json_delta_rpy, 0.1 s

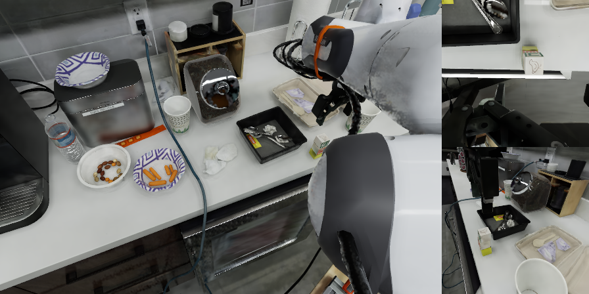R 340 -475 176, 0 0 -100, -34 -94 0, 87. Camera 165 112 759, 43 -41 -80, -68 -73 0

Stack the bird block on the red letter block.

{"done": true}
